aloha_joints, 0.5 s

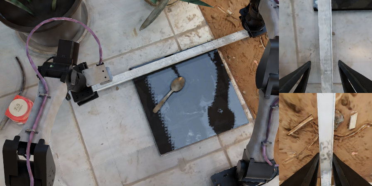R joints -25 140 115 -63 9 64, 422 -533 13, -4 -16 -99, -100 -2 4, 29. L joints -28 137 113 -56 17 60, 419 33 35, 0 -33 -95, -100 -1 0, 65. Camera 94 -8 1103, 23 -9 -97, -35 -94 0
[-0.489, 2.398, 1.967, -0.982, 0.291, 1.048, 0.73, -0.430, 2.445, 2.005, -1.101, 0.157, 1.115, 0.32]

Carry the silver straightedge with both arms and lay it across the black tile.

[-0.496, 2.423, 1.938, -0.938, 0.294, 1.029, 0.74, -0.424, 2.442, 1.979, -1.062, 0.148, 1.118, 0.00]
